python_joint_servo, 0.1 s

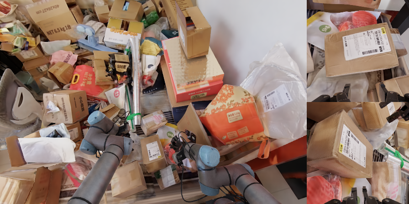R joints 85 -107 151 -163 -69 73, 387 -114 234, 49 30 -81, 80 21 56, 10. L joints 67 -78 113 -119 -119 -106, 449 122 212, -27 -40 -87, -96 14 23, 50. Camera 138 41 1095, 56 -11 -82, -23 -97 -2
right.servo_j([1.477, -1.871, 2.630, -2.847, -1.207, 1.276])
right.gripper.move(0.010)
left.servo_j([1.172, -1.355, 1.970, -2.077, -2.076, -1.844])
left.gripper.move(0.050)

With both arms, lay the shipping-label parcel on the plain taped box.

right.servo_j([1.462, -1.820, 2.659, -2.922, -1.170, 1.378])
left.servo_j([1.186, -1.286, 1.935, -2.044, -2.130, -1.942])
